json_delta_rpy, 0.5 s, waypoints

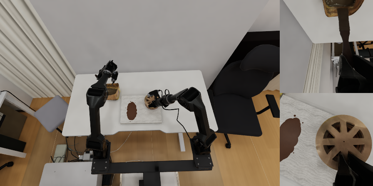R 340 -59 96, 37 21 -90, 39 -92 -5, 14. L 496 354 257, 19 60 -78, -97 21 -8, 19. Camera -189 45 1166, 51 1 -86, -3 -100 -3

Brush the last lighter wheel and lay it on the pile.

{"right": {"position": {"x": 6.3, "y": -3.6, "z": -17.7}, "rotation": {"roll": -2.5, "pitch": -0.9, "yaw": -0.1}, "grip": 0.00}, "left": {"position": {"x": 8.0, "y": 13.0, "z": -3.3}, "rotation": {"roll": 2.8, "pitch": 1.2, "yaw": -0.8}, "grip": 0.00}}
